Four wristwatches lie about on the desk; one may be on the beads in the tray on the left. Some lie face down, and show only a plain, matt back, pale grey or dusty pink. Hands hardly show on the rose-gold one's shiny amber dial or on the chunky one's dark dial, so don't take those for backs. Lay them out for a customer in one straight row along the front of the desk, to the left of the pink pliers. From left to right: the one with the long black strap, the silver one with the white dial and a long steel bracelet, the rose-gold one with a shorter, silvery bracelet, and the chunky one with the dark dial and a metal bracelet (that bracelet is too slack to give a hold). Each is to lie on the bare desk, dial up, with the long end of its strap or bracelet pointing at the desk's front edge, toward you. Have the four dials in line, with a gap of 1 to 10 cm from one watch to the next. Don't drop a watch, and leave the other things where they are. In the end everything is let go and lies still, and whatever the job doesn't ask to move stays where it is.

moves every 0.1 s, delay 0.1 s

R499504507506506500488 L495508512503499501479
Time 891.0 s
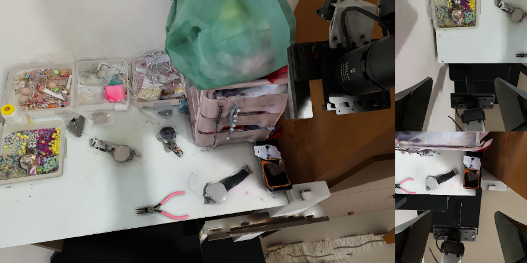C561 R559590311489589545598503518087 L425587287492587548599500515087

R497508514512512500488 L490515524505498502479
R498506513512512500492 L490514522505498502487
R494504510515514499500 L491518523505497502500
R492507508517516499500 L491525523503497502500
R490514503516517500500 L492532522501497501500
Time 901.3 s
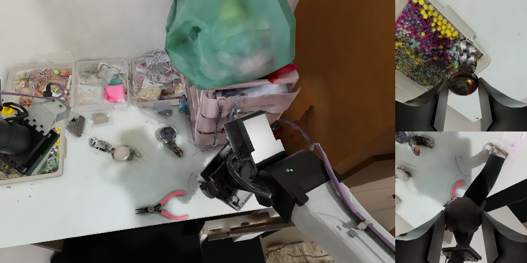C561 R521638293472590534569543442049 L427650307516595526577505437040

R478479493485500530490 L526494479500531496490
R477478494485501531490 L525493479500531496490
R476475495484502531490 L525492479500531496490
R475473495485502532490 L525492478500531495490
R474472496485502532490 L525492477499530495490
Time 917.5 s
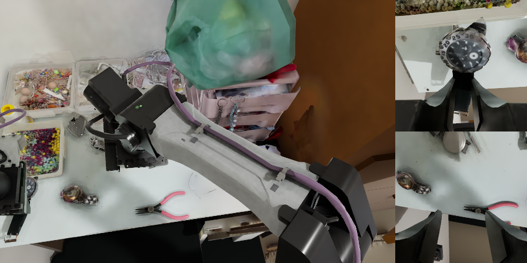C561 R481639305478594526595515526061 L421657283501598519599497511021

R516508540511485486500 L497519484493498502490
R519509540509488487500 L498515482493498502490
R520510541508489488500 L498512483493498502490
R519510542508491490500 L499511482493498502490
R522512540507493490500 L499511482493498502490
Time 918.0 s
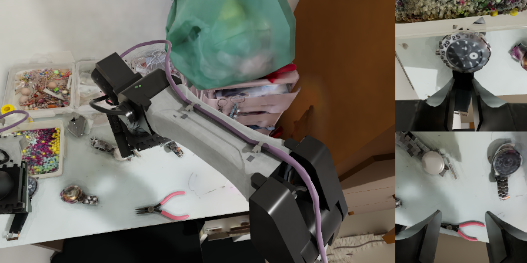C561 R488644318486595529590500543061 L420659284501598519599497511021

R519511536506495492500 L499511482493498502490
R514509534507496494500 L499508484494498501490
R510507531507497495500 L499505490496498501490
R507506529507498496500 L499502494497498500490
R504505528507498497500 L500501496
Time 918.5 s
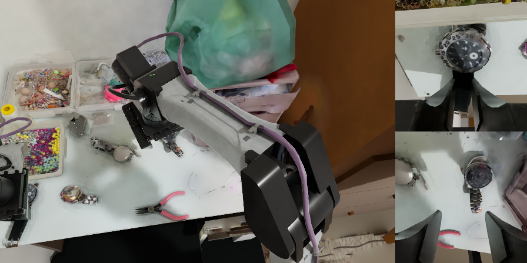C561 R495648325491595529587493549061 L420661280498599514599500513021

R502504527506499498500 L501501497
R502503527506500498500
R501503526506500499500
R501503524506500499500
R502504523506500498500
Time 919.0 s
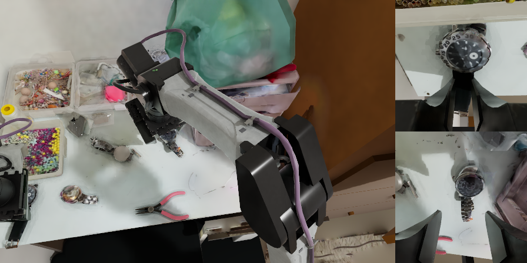C561 R496650329492595529586491551061 L420662280498599514599500513021

R500503522506501499500
R499502520506501499500
R499500518506502499500
R499499517506502500500
R499500517506502500500
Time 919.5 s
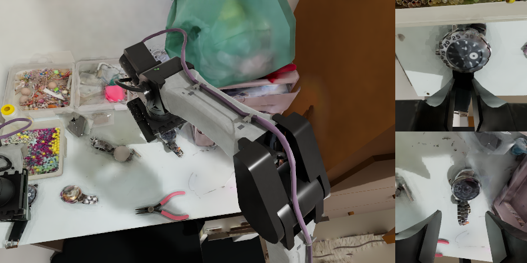C561 R496651330493595529585491552061 L420662280498599514599500513021

R499500516506502499500
R499500514505502499500
R499500510503501500500
R500500505
R500499502
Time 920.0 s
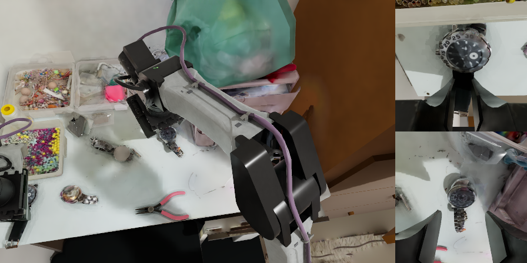C561 R496651334493594534586488550061 L420662280498599514599500513021

hold
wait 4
R499509501500500500500
R499516503501501500500
R499519503
R501522500
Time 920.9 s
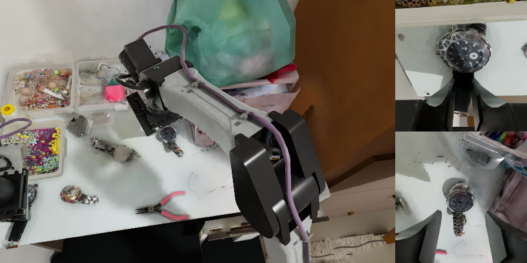C561 R495652336492593536586488549061 L420662280498599514599500513021

R504523497
R505523495
R505521495
R505517495
R505517495
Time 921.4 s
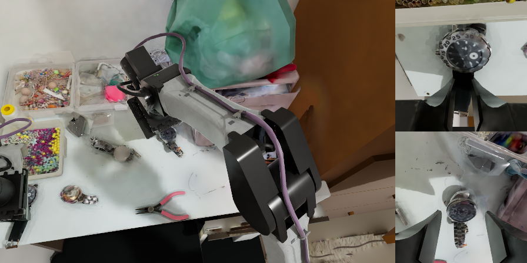C561 R495657337492593536586488549061 L420662280498599514599500513021

R505517494498501498500
R506519494497501498500
R506518493497501498500
R506515493497501498500
R506512493497501498500
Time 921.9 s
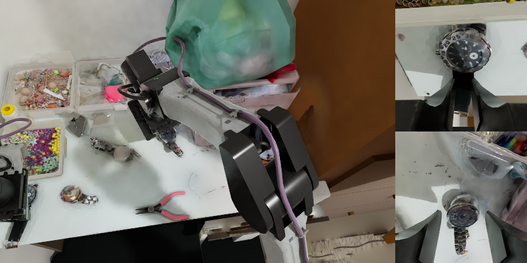C561 R495659337492593536586488549061 L420662280498599514599500514021

R506511494
R506510494
R506510494
R505509494
R504507496
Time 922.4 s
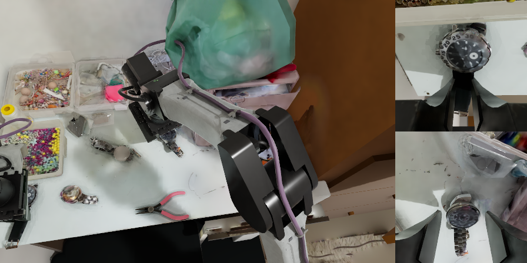C561 R496661336493594535586488549061 L420662280498599514599500514021

R502503498
hold
hold
hold
R500499500500500500460 L500499501500500500524
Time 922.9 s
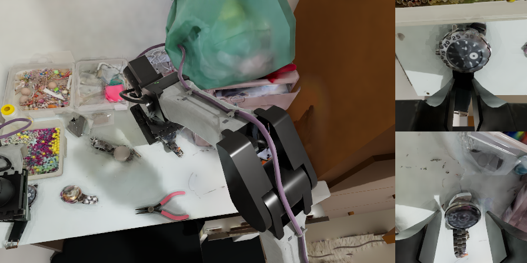C561 R496662335494594534586488549061 L420662280498599513599500514021

R500499500500500501460 L500499500500500500524
R500499500500500500460 L500499501501501500521
R500499500500500501460 L498499504
R500499500500500501460 L498499505503500501500
R500499500500500501460 L498499505503500502500
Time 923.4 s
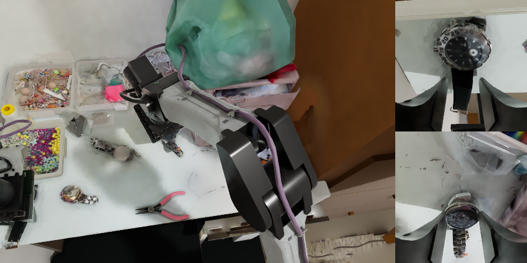C561 R496662335494594534586487549044 L420662278499599511599499514044

L498499505
R503481494499504499490 L499481503502496501500
R507462489497507498490 L500464501501492501500
R498454480498511499490 L500459501502487502522
R487448475500512500490 L501463499503483503522
R482450476503511501490 L503476493500484502514
R473454470504509501490 L503484492499484502500
